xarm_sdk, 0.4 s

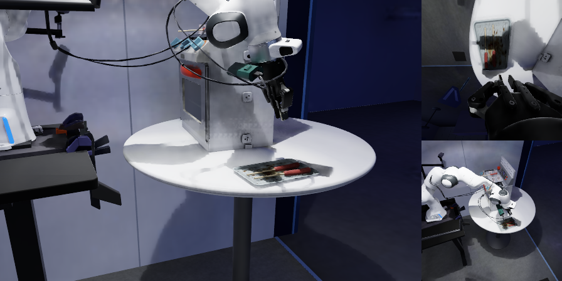R 702 -356 165, 32 0 -95, 10 99 3, 25. Camera 134 -1094 367, 41 86 -29, 90 -43 0
arm.set_servo_cartesian([702.3, -355.9, 164.6, 178.1, 18.3, 173.7])
arm.set_gripper_position(239)

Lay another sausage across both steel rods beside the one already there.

arm.set_servo_cartesian([717.2, -375.0, 111.0, 179.2, 20.4, 175.8])
arm.set_gripper_position(243)
